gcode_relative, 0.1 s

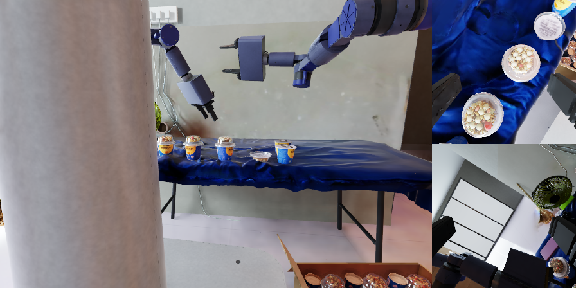R 496 -69 367, 23 97 7, 51 -6 -86, 82. L 409 -27 162, 34 -42 -84, -80 -60 -2, 71. Camera -411 -202 217, 97 18 -18, 18 -98 0

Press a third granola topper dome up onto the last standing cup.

M2
